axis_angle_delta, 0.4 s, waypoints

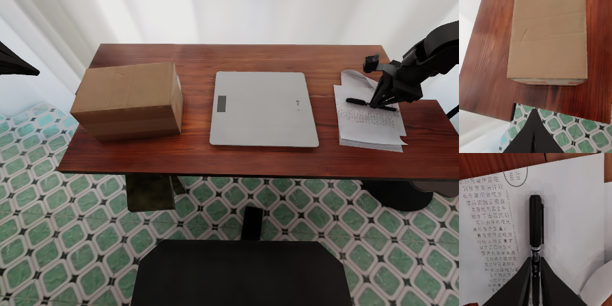R 615 -360 19, 5 19 -98, 96 -29 -1, 10. L 556 422 170, 31 -54 -78, -95 -16 -27, 0. Base. Camera 220 22 432, 50 2 -87, 1 -100 -1

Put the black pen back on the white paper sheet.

right position: 0.2 0.0 0.0; rotation: 0.57 -0.29 -0.77 0.2; gripper: 0.0
left position: 0.0 0.0 0.0
base: 0.0 0.0 0.0
